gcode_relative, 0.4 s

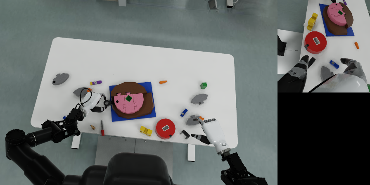R 297 -282 177, 26 64 -72, 94 0 34, 61, tips 20 115 191, 22 191 203, -4 127 155, -24 136 149, -45 144 144. L 417 171 42, 17 -73 -66, 97 22 0, 32, tips 10 104 200, 9 171 215, 23 124 157, 41 135 149, 59 146 140. Camera 66 -23 1223, 34 1 -94, 9 -100 2

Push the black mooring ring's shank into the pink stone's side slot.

T1 G91 G1 X0.0 Y0.0 Z0.0 A0.0 B0.0 C0.0 S64.0
T2 G91 G1 X1.8 Y-11.8 Z-0.7 A0.0 B0.0 C0.0 S0.0
